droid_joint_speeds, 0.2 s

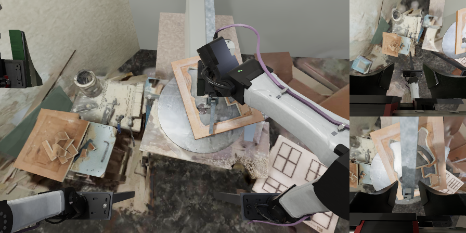R joints 34 102 78 -39 18 29, 360 -112 524, 54 -1 -84, 0 -100 1, 61. L joints 11 85 111 -87 6 10, 275 352 733, 49 0 -87, -2 -100 -1, 87. Camera 61 16 1135, 31 -1 -95, 1 -100 1

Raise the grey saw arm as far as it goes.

[-0.01, 0.00, -0.01, 0.00, 0.01, 0.00, 0.33, 0.00, 0.00, 0.00, 0.00, 0.00, 0.00, 0.00]
